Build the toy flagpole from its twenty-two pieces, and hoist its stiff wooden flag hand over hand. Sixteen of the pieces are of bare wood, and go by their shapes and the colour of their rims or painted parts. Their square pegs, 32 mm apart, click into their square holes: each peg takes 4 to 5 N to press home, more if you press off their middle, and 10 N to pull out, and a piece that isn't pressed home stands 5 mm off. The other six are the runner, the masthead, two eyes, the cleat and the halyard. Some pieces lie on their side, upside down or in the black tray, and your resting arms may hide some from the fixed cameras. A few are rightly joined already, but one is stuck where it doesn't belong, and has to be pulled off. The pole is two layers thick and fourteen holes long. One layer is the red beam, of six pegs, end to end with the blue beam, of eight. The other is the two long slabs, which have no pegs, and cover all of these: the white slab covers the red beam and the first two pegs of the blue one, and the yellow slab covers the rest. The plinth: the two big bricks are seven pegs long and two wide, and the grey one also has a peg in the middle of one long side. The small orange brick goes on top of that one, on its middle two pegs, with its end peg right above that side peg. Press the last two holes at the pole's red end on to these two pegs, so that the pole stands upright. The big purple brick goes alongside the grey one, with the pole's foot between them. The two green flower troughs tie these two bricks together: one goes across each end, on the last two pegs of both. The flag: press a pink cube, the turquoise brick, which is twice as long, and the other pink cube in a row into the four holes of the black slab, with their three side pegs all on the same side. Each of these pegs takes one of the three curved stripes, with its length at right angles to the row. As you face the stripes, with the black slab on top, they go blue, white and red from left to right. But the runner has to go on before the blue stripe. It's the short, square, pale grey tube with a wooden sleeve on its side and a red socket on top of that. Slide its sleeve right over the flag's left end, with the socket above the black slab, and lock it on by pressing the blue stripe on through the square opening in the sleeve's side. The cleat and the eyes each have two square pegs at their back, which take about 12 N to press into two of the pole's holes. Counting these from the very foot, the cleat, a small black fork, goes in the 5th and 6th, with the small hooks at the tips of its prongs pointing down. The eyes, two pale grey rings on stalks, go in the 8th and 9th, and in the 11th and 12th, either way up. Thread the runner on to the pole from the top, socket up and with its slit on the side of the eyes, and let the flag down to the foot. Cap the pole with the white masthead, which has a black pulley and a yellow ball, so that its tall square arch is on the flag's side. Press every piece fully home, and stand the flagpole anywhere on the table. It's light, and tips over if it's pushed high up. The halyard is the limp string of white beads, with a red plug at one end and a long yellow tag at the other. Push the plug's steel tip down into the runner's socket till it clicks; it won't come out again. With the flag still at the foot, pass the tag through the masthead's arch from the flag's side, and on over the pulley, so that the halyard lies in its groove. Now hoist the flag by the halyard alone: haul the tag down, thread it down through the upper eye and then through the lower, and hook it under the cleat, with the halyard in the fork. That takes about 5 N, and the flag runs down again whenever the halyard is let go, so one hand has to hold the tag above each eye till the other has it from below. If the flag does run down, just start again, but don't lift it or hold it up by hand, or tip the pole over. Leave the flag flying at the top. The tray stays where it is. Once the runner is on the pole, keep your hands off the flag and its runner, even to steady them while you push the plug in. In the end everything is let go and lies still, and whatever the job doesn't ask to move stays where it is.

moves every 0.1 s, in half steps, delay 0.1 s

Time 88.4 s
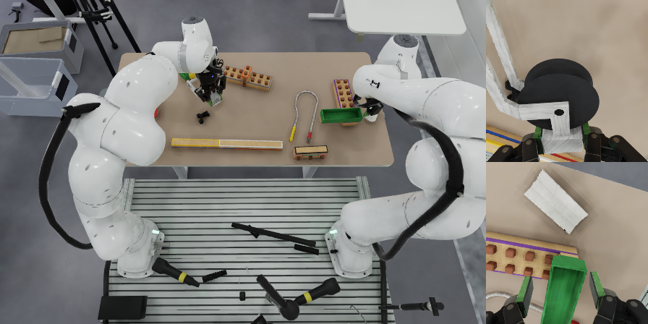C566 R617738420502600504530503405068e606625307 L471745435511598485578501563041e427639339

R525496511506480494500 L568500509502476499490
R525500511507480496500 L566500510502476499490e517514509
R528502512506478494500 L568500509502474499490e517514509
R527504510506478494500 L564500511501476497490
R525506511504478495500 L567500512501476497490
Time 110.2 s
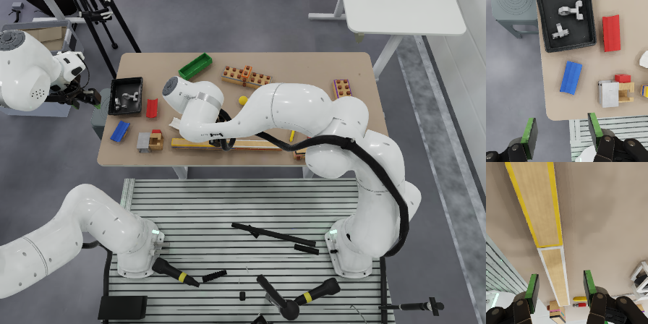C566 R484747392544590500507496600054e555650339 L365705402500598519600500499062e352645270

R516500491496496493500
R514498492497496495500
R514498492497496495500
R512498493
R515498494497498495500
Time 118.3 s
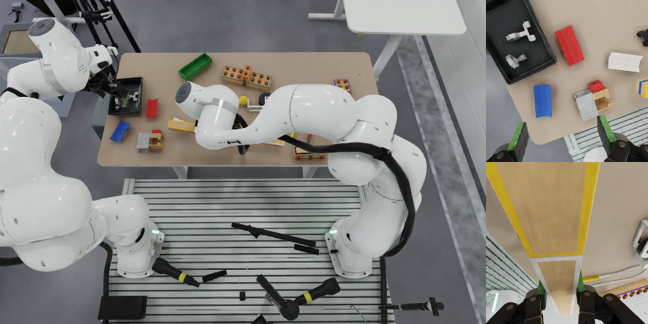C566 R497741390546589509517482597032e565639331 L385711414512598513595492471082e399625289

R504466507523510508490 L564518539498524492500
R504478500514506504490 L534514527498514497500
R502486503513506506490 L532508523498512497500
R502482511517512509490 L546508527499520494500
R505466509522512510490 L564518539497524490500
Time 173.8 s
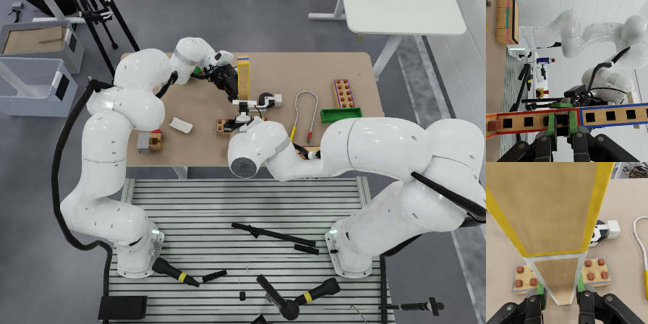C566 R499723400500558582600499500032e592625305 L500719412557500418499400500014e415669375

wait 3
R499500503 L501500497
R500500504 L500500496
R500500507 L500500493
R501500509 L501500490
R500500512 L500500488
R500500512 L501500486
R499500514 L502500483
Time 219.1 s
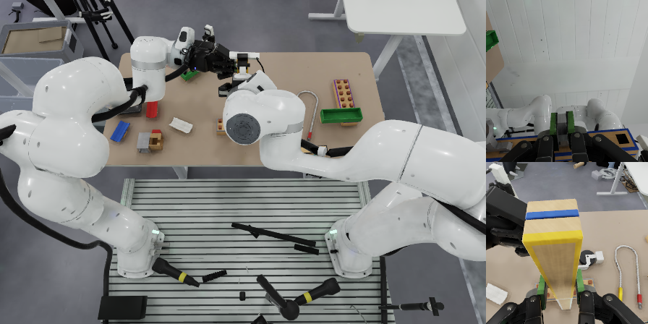C566 R499675400500558582600500500032e604625292 L501673415598499480499400501010e402626324

R500500500500500500524 L500500500500500500516
R500500500500500500524 L500500500500500500516
R498494501500500500516 L499502503500498500509
R500490500500500500508
R502494499
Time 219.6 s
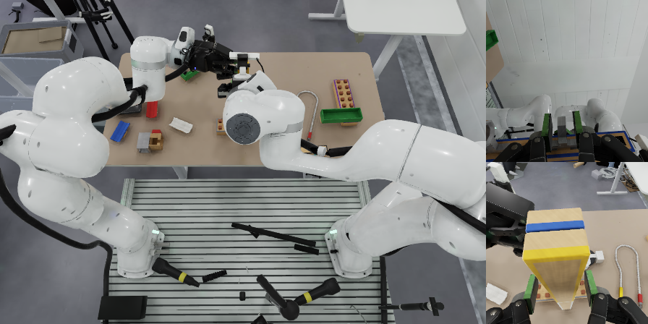C566 R499675401500558581600500500056e604625292 L501673415598499480499400501026e402626324

R499496498
hold
hold
hold
hold
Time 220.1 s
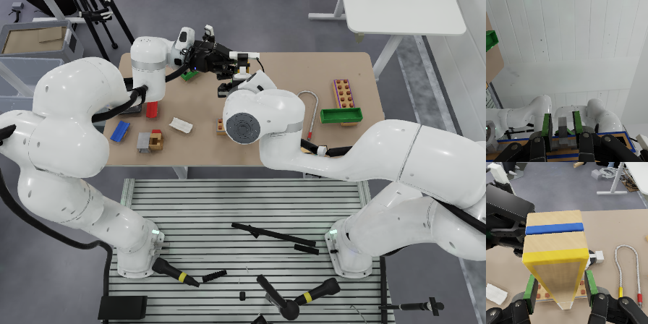C566 R499675401500558581600500500056e604625292 L501673415598499480499400501026e402626324

hold
hold
hold
R502484476 L469502506499500503500
R501466451 L441502514
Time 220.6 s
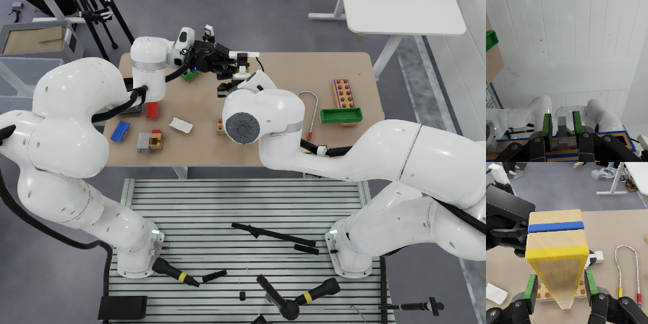C566 R498674400500559581600500500056e606625291 L500673415598499481499400501026e401626323

R505460444 L433502511
R522472450496500500526 L456522500498504517477
R537484456488500500526 L478542494500506535477
R555504475481500499523 L485536497501504534479
R562522496477500500514 L488526495499502526488
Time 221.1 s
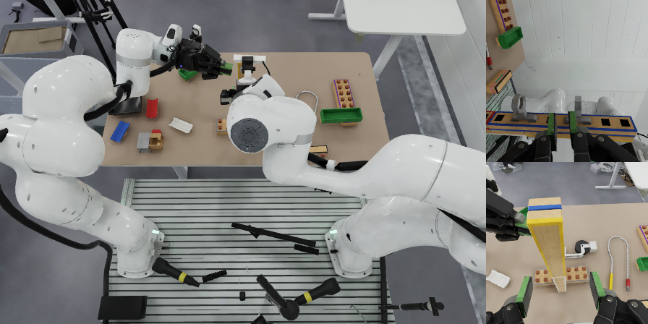C566 R503667387500563578600500500073e612627286 L489678417597514479515401501011e399626322

R564542518475498501505 L493534495498502524500
R537524511485498502500 L496520498500502516500
R539518503487498501500 L495516499500502516500
R548528507481498499500 L491526496499502522500
R567538519477500500500 L491530496499502526497
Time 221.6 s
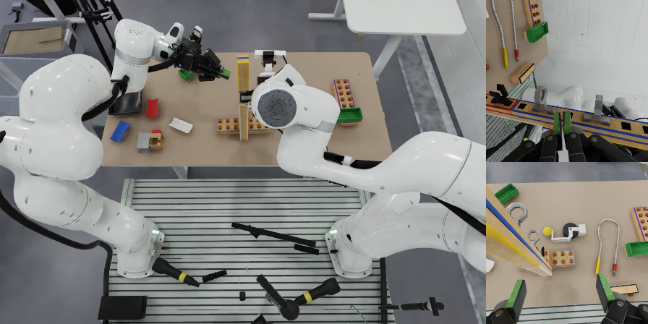C566 R516675389501576565600499500082e619628285 L487685416592532477533405501003e399626321

R541520511487498501500 L494516497498502517514
R533522509487498501500 L494520497498502517500
R543530514482500501500 L492526498499502522500
R563538528479500500500 L492530498499500526492
R538522517488498500500 L495518499500500516486
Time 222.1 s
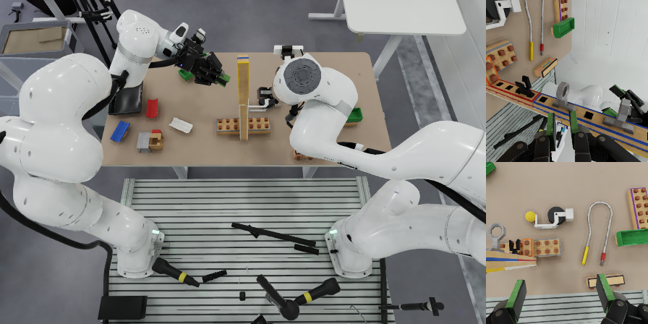C566 R530683394501586551600499500082e623629286 L486691415584548476550413501016e399625320

R531524514488498500500 L492518498500502516488
R540532521484500500500 L489526497499502522500
R555540535479500500500 L492530498500500528500
R532524523488500500500 L496520500500500516500
R527522519488500500500 L493520500500500516500
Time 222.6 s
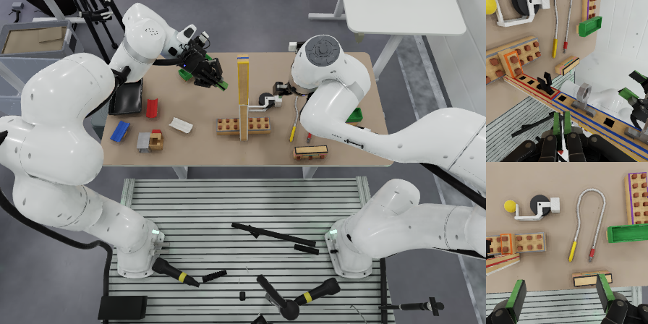C566 R541691400501593538600498501082e624629289 L484696414574562475564424501003e400625320

R539528524484500500500 L488526500499500522497
R556538537480500502500 L490530499499502526514
R534522527489500502500 L496518500498502517500
R526522517488500500500 L492520502498500517500
R536530523486500499500 L490526499499500522493
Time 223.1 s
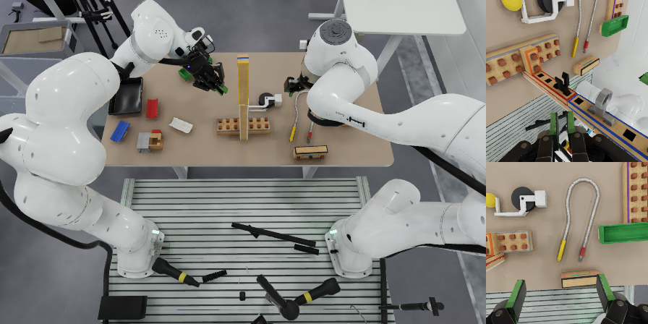C566 R551698406501597525600499501082e622627293 L482702413563573475576435501014e401626320

R554540538479500500500 L492530498502502527486
R534524527488498500500 L494520501501500518488
R528520521488498500500 L492518502500500516500
R538528522484500500500 L488526500499500522500
R556540537479502500500 L490532499499500526500
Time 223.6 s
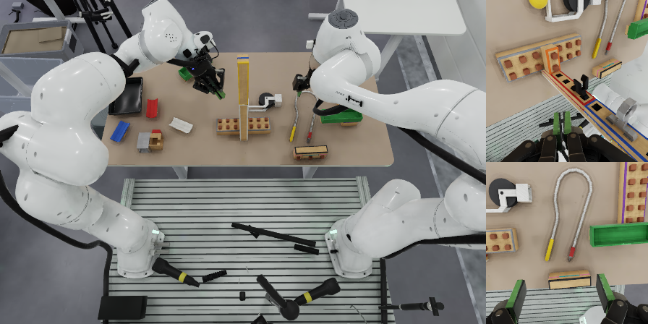C566 R561706412502599512600498502082e618626300 L480708412549584475586450500003e403626321

R533524529488500500500 L496518500498500517500
R525520520488498500500 L489518502500500516497
R538526522485500502500 L487524498501500522514
R557540539482502501500 L492530498500500528500
R533526529488500500500 L497518502500500516500
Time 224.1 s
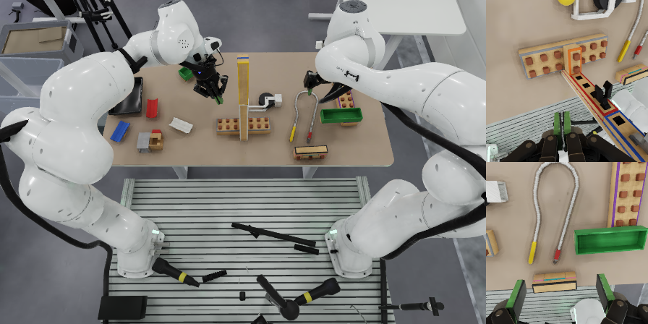C566 R572714419501600497600499502082e611625309 L478714411532591475594467500006e405627323

R523522524488498500500 L490518503500500516493
R535526528486500499500 L484524500499500522486
R554540541481502499500 L489530497500500528488
R530526529488500500500 L497520502501500518500
R523520528489500502500 L491516501500500516500
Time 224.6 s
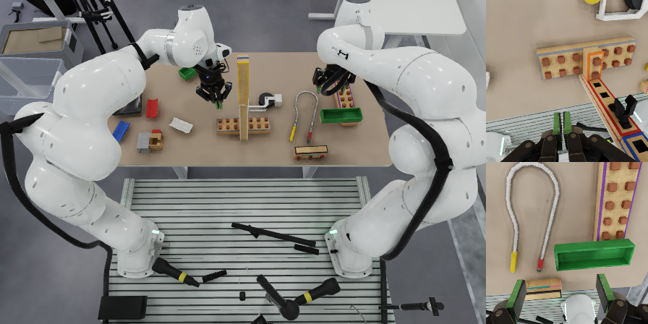C566 R582723427502599483600498502082e600627323 L477720410515596475599484500003e409628327

R536524530487500501500 L484520500500498521500
R552540546484500500500 L488528500500500528500
R529530534490500499500 L497520502501500518497
R521520527491500501500 L498506504500500507514
R532520532488500503500 L492498502
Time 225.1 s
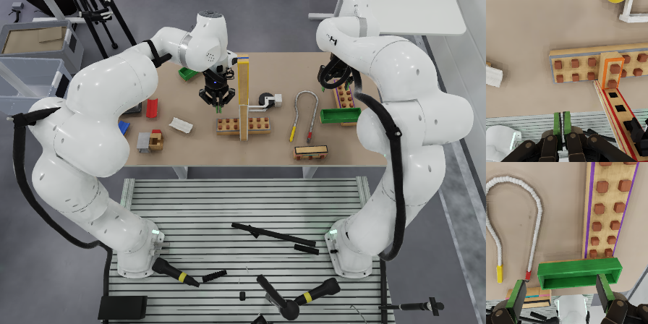C566 R590730435503596473600498503082e589634338 L476725410501597476600499500002e412630330

R549540548484500500500 L494498501
R530532536488500500500 L496500500500500500493
R520520530490500499500 L496500500500500500486
R531516533488500500500 L496500500500498500488
R547536545487502501500
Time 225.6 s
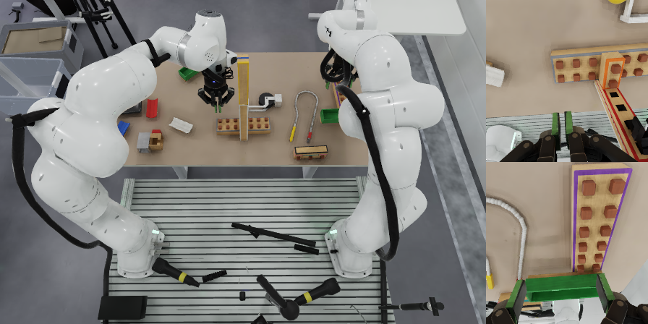C566 R598737443503593462600499504082e585644353 L475724410501597476600499500004e412630329

R530534536489502502500
R517514525493500500500
R515502521493500500500
R525516523493500500500
R524522521493500500500
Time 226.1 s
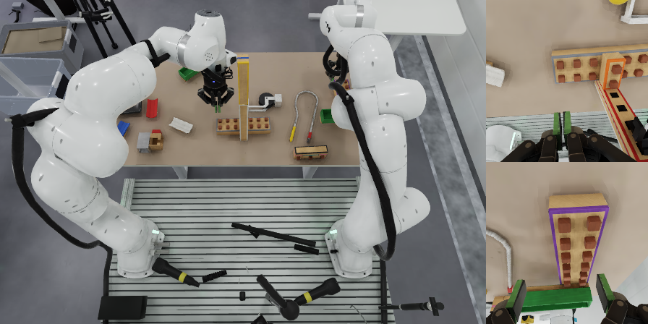C566 R604744450502589454600499504082e587657366 L475725410501597476600499501003e412630329

R514508515
R507500512497500499500
R512504509
R516510512496502500500
R513508511
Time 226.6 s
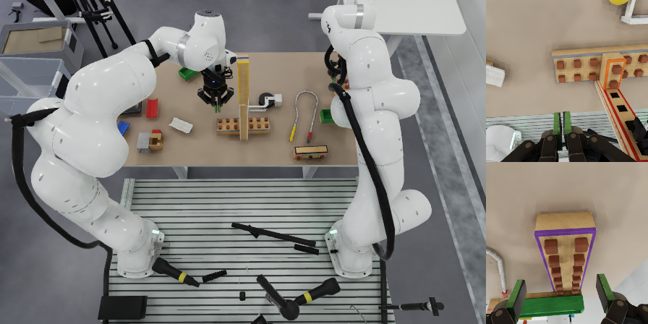C566 R608747453503587450600499504082e589665372 L475725410501597476600499501003e412630329

R510506513
R507502508498500501500
R504498502
R505498501
R505500501
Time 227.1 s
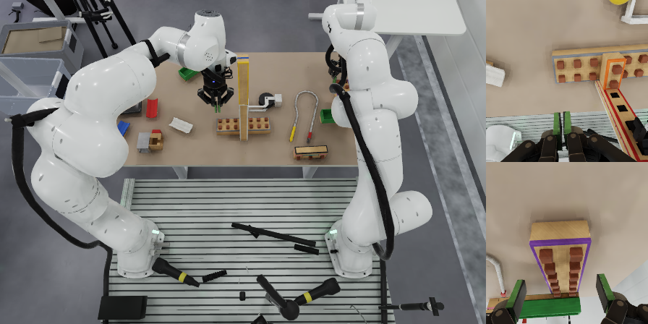C566 R609749455502586448600500504082e591670375 L475725410501597476600499501003e412630329

R504498500
R504498500
R504498500
R504498500
R503498501
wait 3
R502518487
R503532477
R504534475
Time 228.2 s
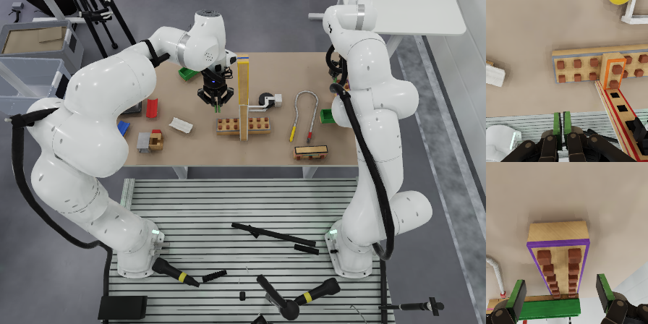C566 R609750454502586448600500504082e591668375 L475725410501597476600499501003e412630329

R502522483503500498500
R502516487
R503516485
R503516489
R504508495
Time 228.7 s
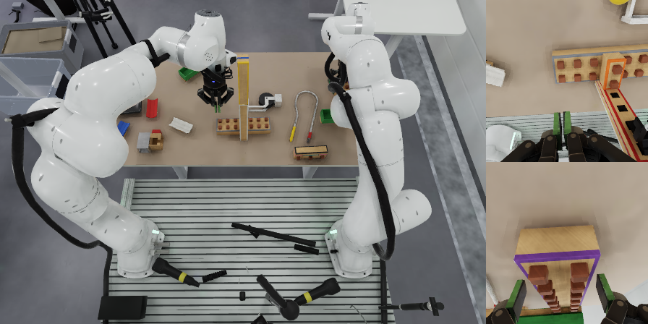C566 R609757450502586450600500503082e589664372 L475725410501597476600499501003e412630329

R501506495
R500508493
R502514492
R503512494
R502504496500498500460
